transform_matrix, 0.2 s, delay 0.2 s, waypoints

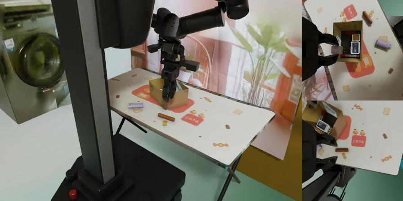R 147 -157 127, 0 1 -100, -99 -17 0, 41. L 368 1 131, 5 -2 -100, 39 92 0, 36. Camera -644 -723 672, 66 57 -50, 65 -76 0
right matrix: 0.168 -0.986 -0.005 0.147 -0.986 -0.168 0.007 -0.157 -0.007 0.003 -1.000 0.127; gripper: 0.041
left matrix: -0.919 0.391 0.054 0.368 0.390 0.920 -0.024 0.001 -0.059 -0.001 -0.998 0.131; gripper: 0.036

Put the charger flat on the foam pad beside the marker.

right matrix: 0.167 -0.986 -0.005 0.146 -0.986 -0.168 0.008 -0.157 -0.009 0.004 -1.000 0.126
left matrix: -0.914 0.401 0.058 0.369 0.400 0.916 -0.024 0.001 -0.063 0.002 -0.998 0.103; gripper: 0.024
